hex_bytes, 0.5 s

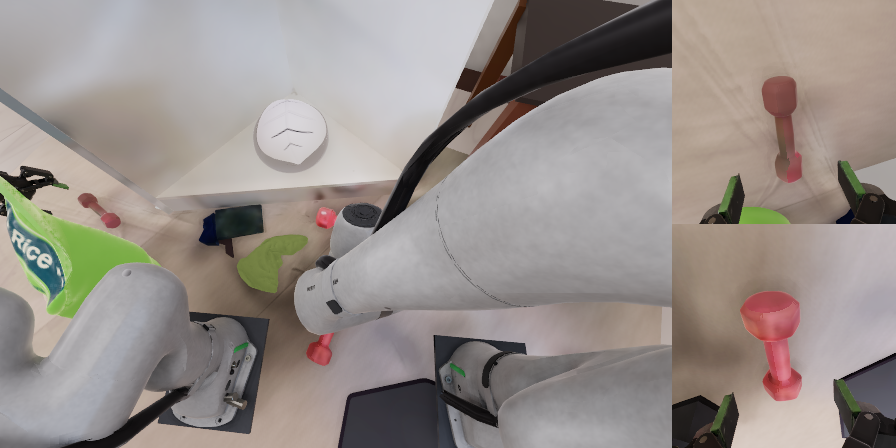R -17 712 53, -14 92 -35, 92 0 -39, 88. L -846 708 366, 30 94 16, 54 -31 78, 88. Camera 824, -3 93 37, 100 3 0

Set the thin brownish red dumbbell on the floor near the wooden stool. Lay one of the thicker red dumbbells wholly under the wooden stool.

7E87D88CA7FE7E28190018097F89147D2796831000
